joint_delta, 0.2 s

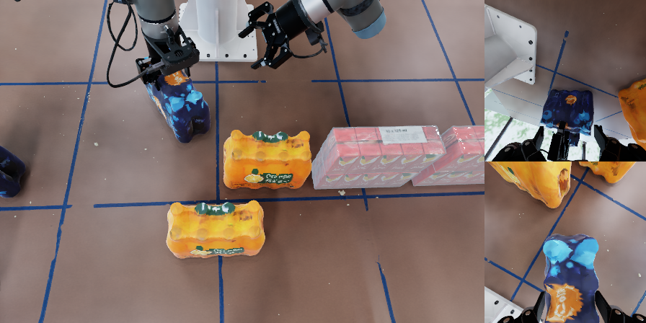R joints 23 -59 115 -104 104 44, 317 -119 145, 0 0 -100, 49 -87 0, 84. L joints -20 -103 -112 -150 -104 157, 275 70 200, 7 -74 -67, 93 29 -23, 88. Camera 852 -4 791, -42 7 -90, 6 100 5

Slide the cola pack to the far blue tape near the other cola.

R510489507503506482482
